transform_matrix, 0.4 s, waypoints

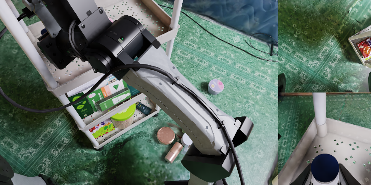R 304 151 600, 53 69 -49, 78 -62 -2, 29. L 269 395 489, 46 -1 -89, 2 -100 2, 98. Camera -35 -34 945, 49 -2 -87, -4 -100 0
right matrix: 0.318 0.785 0.532 0.304 0.378 -0.620 0.688 0.151 0.869 -0.017 -0.494 0.600; gripper: 0.029
left matrix: 0.888 0.017 0.459 0.269 0.024 -1.000 -0.009 0.395 0.458 0.019 -0.889 0.489; gripper: 0.098

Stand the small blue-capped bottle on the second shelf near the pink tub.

right matrix: 0.314 0.772 0.552 0.306 0.368 -0.635 0.679 0.150 0.875 -0.010 -0.484 0.601; gripper: 0.026
left matrix: 0.888 0.017 0.459 0.270 0.024 -1.000 -0.009 0.395 0.459 0.019 -0.888 0.489
